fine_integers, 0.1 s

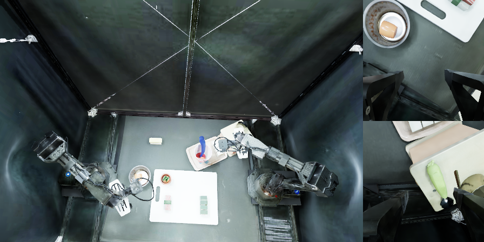R 191 -293 168, 22 -10 -97, 97 14 21, 61. L -102 267 173, 9 -16 -98, -87 -49 0, 58. Camera -189 37 1257, 42 -2 -91, 3 -100 3
19114,-29295,16818,19138,21801,1051,6137,-10193,26694,17350,26244,-15373,2379,5844

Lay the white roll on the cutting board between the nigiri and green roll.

16586,-27442,16415,20412,18044,3968,6170,-10197,26686,17360,26246,-15365,2382,5858
